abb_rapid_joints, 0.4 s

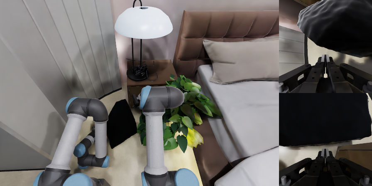R joints -180 -36 90 -150 -64 -113, 695 -11 131, 9 45 -89, 90 34 26, 1. L joints -188 -11 136 -274 -98 72, 460 286 130, 82 -26 -52, -57 -22 -79, 1. Camera -105 -23 1187, 68 -3 -73, -4 -100 0
T_ROB_R: MoveAbsJ [-180.5,-35.8,90.3,-149.8,-63.6,-112.8], vmax, fine, tool0;
T_ROB_R: g_MoveTo 1.2;
T_ROB_L: MoveAbsJ [-187.9,-11.0,136.4,-273.9,-98.3,72.4], vmax, fine, tool0;
T_ROB_L: g_MoveTo 1.3;

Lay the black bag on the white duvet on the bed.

T_ROB_R: MoveAbsJ [-180.2,-32.5,89.3,-152.3,-63.7,-112.7], vmax, fine, tool0;
T_ROB_R: g_MoveTo 0.4;
T_ROB_L: MoveAbsJ [-188.3,-6.3,132.7,-274.8,-98.0,72.1], vmax, fine, tool0;
T_ROB_L: g_MoveTo 0.2;
